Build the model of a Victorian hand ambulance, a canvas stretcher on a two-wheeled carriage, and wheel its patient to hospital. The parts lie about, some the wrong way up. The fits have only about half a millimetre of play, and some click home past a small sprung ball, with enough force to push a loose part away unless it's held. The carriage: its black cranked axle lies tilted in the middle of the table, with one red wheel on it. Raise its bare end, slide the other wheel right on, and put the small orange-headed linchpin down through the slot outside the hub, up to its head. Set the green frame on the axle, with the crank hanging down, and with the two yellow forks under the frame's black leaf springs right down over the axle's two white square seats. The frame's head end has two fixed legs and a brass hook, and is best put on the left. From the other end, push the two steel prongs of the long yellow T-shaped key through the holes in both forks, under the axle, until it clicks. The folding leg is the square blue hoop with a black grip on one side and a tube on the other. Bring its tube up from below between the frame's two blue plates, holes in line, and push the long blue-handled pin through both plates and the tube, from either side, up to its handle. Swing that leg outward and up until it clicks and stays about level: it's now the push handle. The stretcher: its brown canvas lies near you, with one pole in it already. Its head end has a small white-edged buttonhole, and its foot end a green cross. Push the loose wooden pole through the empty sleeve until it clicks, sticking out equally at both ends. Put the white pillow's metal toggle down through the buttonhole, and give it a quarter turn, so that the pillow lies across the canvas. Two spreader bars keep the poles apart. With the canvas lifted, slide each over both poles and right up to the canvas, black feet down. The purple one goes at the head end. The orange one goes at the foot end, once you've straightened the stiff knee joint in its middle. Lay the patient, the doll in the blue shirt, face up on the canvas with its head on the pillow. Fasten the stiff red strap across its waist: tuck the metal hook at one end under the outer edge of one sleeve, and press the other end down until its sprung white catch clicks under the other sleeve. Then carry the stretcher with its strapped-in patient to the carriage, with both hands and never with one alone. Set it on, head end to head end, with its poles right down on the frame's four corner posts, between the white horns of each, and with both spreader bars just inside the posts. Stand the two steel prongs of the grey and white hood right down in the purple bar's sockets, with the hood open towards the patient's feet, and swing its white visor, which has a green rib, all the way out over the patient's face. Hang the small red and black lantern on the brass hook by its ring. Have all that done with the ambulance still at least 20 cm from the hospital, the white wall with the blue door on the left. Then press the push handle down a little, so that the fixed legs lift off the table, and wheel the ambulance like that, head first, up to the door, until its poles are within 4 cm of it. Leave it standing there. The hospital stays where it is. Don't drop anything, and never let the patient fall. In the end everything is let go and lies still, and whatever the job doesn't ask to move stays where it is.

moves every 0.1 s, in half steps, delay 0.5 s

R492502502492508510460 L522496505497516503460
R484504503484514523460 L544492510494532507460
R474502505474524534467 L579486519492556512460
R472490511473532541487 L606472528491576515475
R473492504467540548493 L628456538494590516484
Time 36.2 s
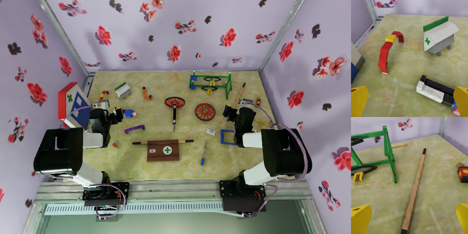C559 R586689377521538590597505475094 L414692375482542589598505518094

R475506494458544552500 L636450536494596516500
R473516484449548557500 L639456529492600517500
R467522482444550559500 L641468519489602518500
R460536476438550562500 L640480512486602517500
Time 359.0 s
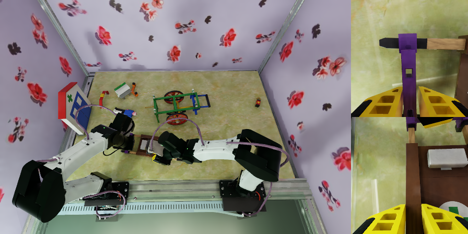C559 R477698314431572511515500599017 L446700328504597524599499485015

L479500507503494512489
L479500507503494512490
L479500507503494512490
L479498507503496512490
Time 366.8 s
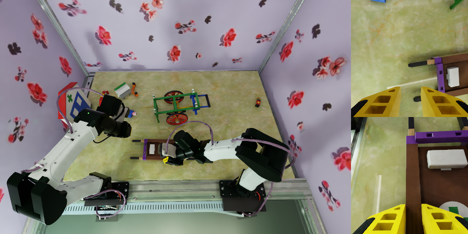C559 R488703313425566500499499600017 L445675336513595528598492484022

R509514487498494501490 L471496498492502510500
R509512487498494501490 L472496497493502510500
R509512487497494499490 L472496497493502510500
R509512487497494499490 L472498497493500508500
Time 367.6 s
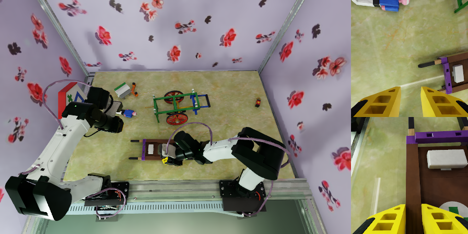C559 R488705313423564500498498600017 L438670337512595527598494480022

R511510486497494499490 L484506494493498508500
R509508487497494499490 L484506494493498508500
R509508487 L485506496494498507500
R508510490 L485504496497498508500
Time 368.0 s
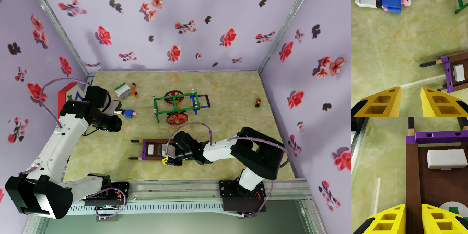C559 R488705313423564500498498600017 L438669338512596527598494479022

R508510494 L488502499499498507500
R509510496 L491500500
R509510496496502495490 L494500501
R507510497496502495490
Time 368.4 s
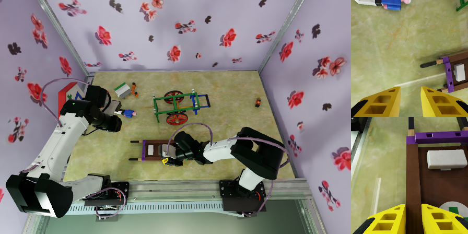C559 R488705312422563498496498600017 L437670337511596524598494479022

R507508497497502495490
R505508497
R505508497
R506508499
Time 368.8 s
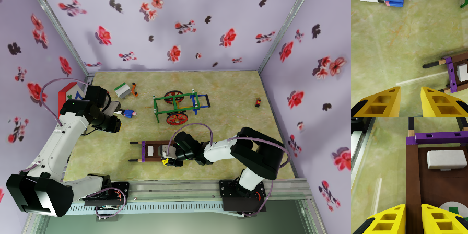C559 R488705311422563497495498600017 L436670337509597524598496480022

R506508499
R505506497
R505506497
R506506499
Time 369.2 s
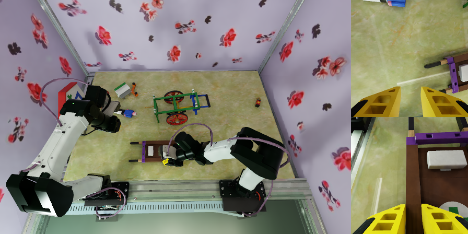C559 R488705311423563497495498600017 L436670337508597524598497480022

R506506499
R505506497
R504506498
R504506500
R504504500
R504504500
R502504499
hold
hold
R503504501
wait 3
R502502499497500499514 L506484528504490498516
R502502499497500499514 L512466554507478501516
R501502497499500498512 L515458585510464502509
R500502504 L517462600511456506500
R520486504 L514480606511448506500
R538470507 L511492610514444507500
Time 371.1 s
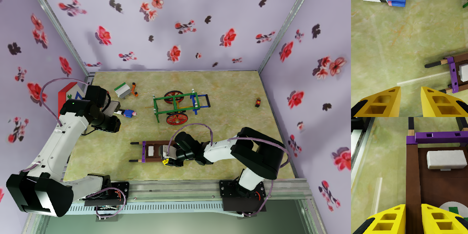C559 R488705311423563497495498600017 L436670337508597524598497481029

R563456513499510498500 L510504612516442506500
R570440523499516498500 L510510617519442507500
R576422540499526498500 L511520620521442508500
R583414550497536497500 L510528621521442508500
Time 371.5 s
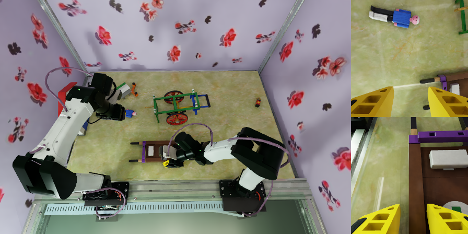C559 R490705310424565496495500600029 L440665354501596528600499499037

R597416557493544490500 L510540621521440508500
R601416557490548487500 L510548621523440507500
R602410563489550485500 L511560618523442507500
R603404565490552487500 L511568614522444510500
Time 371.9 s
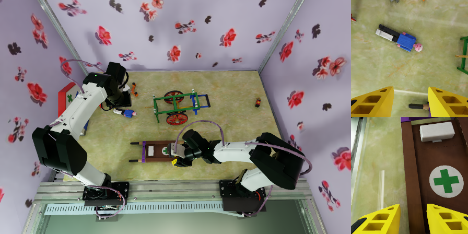C559 R503701313429571501507505600029 L443668369492595531598502521037

R605406561491552484500 L508576609521448508500
R604408558491550484500 L507582600519450509500
R584420549495540489500 L501574579517458508500
R566430542498530492500 L501564564515464509500
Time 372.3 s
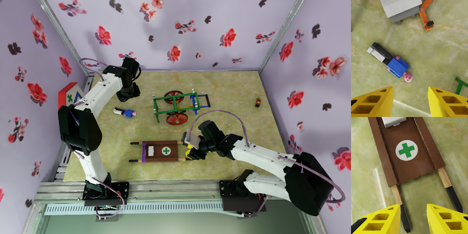C559 R522692322440579514535509593029 L446677386480592533589503546037

R530452528504516498500 L496536535512476508500
R506464523508504503500 L494514520510484507500
R489470525511498506500 L493500508508490507500
R486466531517498508500 L493498508505494506500
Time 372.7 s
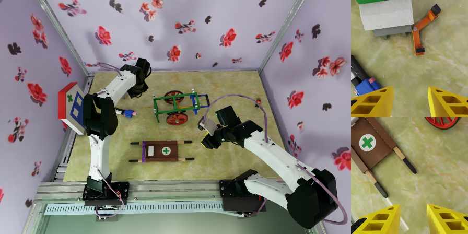C559 R540681331456587523563511577029 L449692402471590533576502565037

R482464537520498510500 L494498507505496506500
R481462540521498512500 L494500507503496507500
R480464538520498510500 L495502504503498505500
R483470534518498511500 L497504503
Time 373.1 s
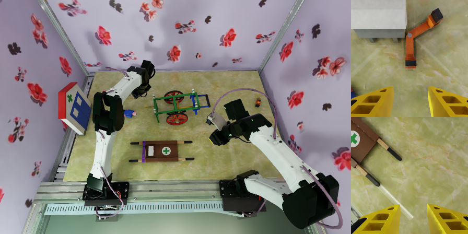C559 R546679330463591519569513571029 L449697406467589533570500571037

R486480526515498509500 L497506499
R488488517510498507500 L499506498
R492492510507498506500 L499506498
R494494505 L501506497
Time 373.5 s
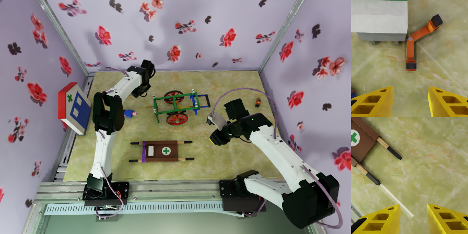C559 R546677331463590521569511572029 L449696407465587534569500572037

R496496502 L501506497
L501504497
L501504497
L500504496
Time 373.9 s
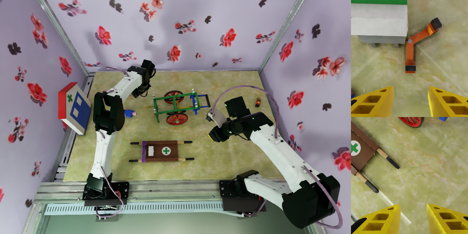C559 R545675334460588526568510572029 L448696407464587534569500572037

L498504496
L498504496
L498504496
hold
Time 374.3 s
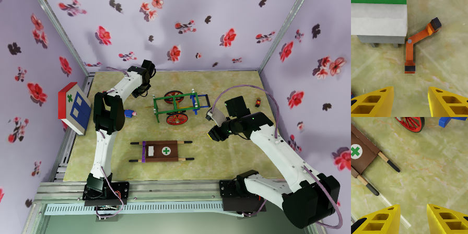C559 R544675334459587527568510573029 L448696407464587534569500572037

hold
hold
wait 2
L493518508501500502500
L487536515500500504500
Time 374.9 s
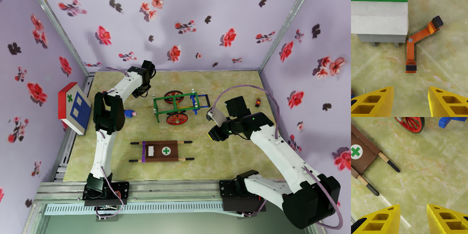C559 R544675334459587527568510573029 L448697407464587534569501572037

L484546518501500506500
L484548518500502509500
L480540518502502508500
L478526519503500507500
L477518517503500505500
L476516515
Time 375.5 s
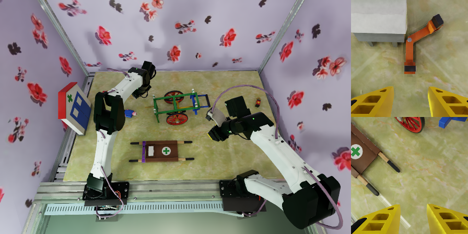C559 R544675334459587527568509573029 L448700408464587534569501572037

L475518514
L477520513
L476520511
L478516510
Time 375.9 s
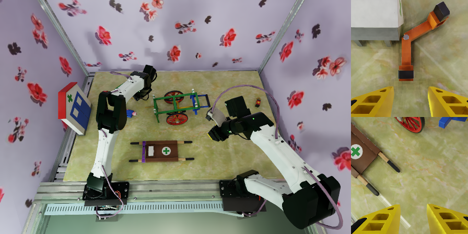C559 R544675334459587527568509573029 L448706410462586535570502571037

L481512507
L483508506
L486506504
L486506502
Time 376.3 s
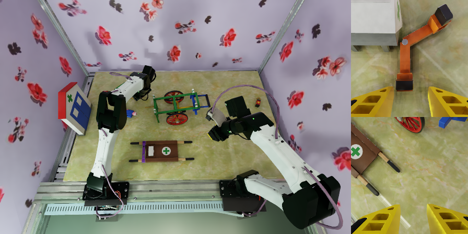C559 R544675334459587527568509573029 L446708411462586535570502571037

L486506502
L486506502
L486506502
L490504502
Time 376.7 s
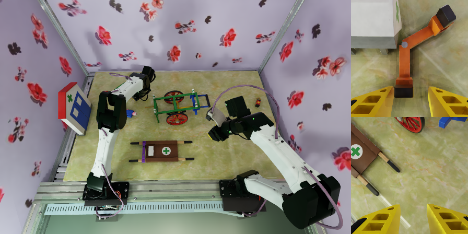C559 R544675334459587527568509573029 L446708411462586535570501571037

L495500503
hold
L501496502
L503496501
L503496501
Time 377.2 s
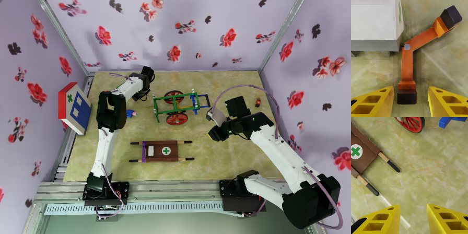C559 R544675334459587527568509573029 L444710411461585534570503572037

L503496501
hold
L503496501
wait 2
L503496501502500499462
L503496501500500500462
L503496501500500500484
L501496502500500500485
L503498501500500500485
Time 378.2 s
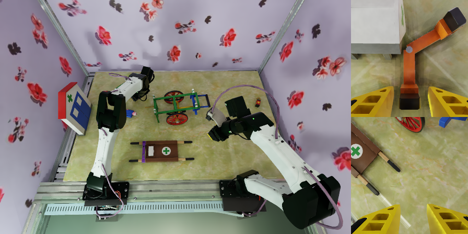C559 R544675334459587527568510573029 L444710411461585534570503571037

L501498502500500500485
L502498499
hold
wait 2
R481490493510496513500 L506482499
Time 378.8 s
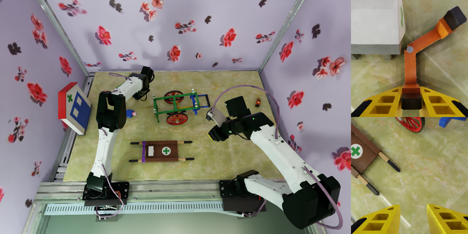C559 R544675334459587527568510573029 L444709412461585535570503571015

R461478487522492528500 L515462500
R431460479539488546500 L518438496
R403442481551486562500 L517424490
R388428486558484573500 L514412483
R385418494558484579500 L509400481
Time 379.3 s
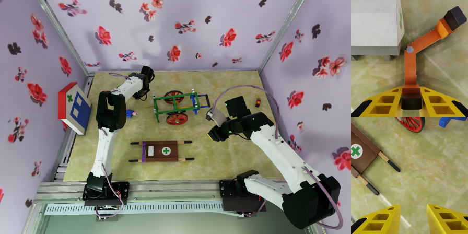C559 R544674334459587527568509573029 L444709412461585535570503571015

R390410500558488577500 L507408472497502497490
R397404501557488575500 L506430460494506496490
R407398503556492573500 L513458441493514490490
R421394506552496571500 L523444434501522482490
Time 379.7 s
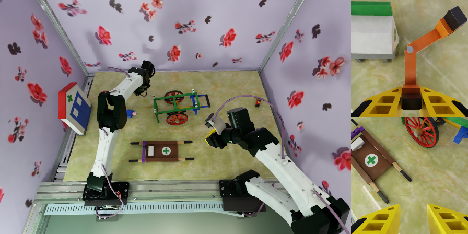C559 R535672327440570539560508579029 L447697414462584537570501571015

R435394508548500566500 L539420436513530470490
R446394507546502560500 L553404453528536461490
R466414511533504547500 L563410455532542454490
R483428510524506537500 L567422454531546453490
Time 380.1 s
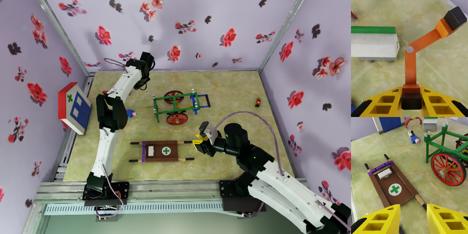C559 R520667322418539542548506587029 L447690411461585535571503571015

R496438511517506527500 L571432454530548451490
R498450505513506523500 L573432453530550451490
R499466503508504516500 L572432451530550451490
R499472503507504515500 L571428448532550450490
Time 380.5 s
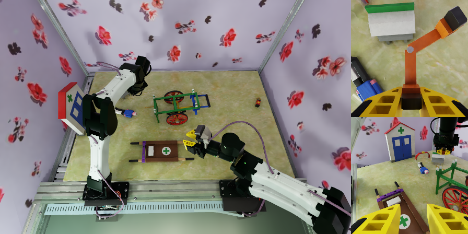C559 R511661321411515543544501590029 L448682397475589539578495562015

R499476503505502511500 L572428445532550450490
R498482501504502509500 L572428441532552450490
R498488501503500505500 L568428442532552450490
R500494500 L566430439532552450490
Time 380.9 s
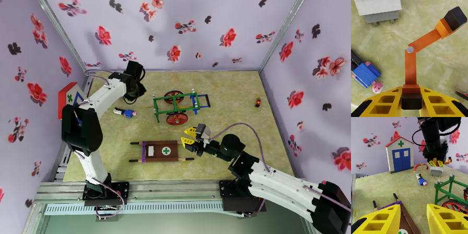C559 R511656323411506546546500589029 L455678387499588547586476546015

L564430438532550450490
L565428435534552449490
L566426432533552447490
L564424429533552447490
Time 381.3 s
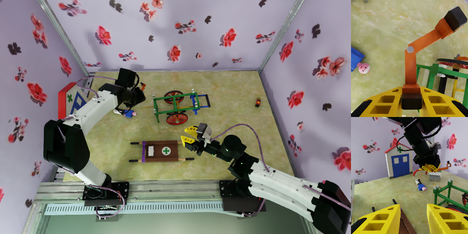C559 R511653323412501547547500588029 L462673376525583551587458526015

L562424425534554449490
L561426423536554448490
L560426420536554448490
L558428416536554448490
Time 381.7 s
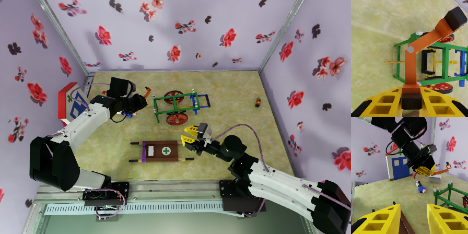C559 R511653323412500547547500588029 L468670366549572549580440508015

L557424414536554448490
L556424410537556447490
L554426407537556447490
L552428403535556447490
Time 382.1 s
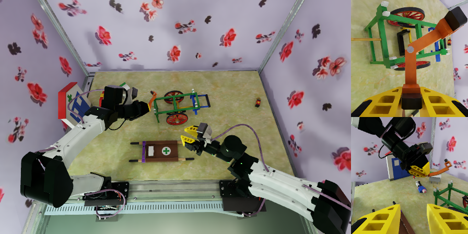C559 R511653323412500547547500588029 L475666355570557542566426490015

L552428399535556447490
L549428396536556448490
L542432399536554450490
L534434403535550453490
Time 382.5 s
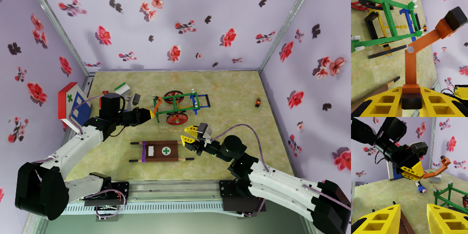C559 R511653323412500547547500588029 L480663346586539532548416473015

L527454415534544460490
L521478426529538467490
L509510443524530476490
L502528453524522480490
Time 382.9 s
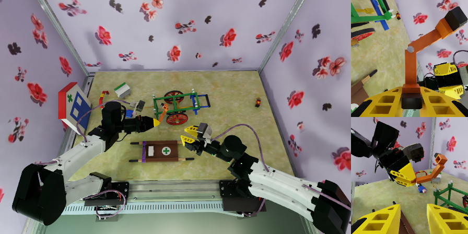C559 R511653323412500547547500588029 L488660335597519517524411461015

L497510460524518485490
L495486460525516486490
L496464462527516487490
L496470462522514490490
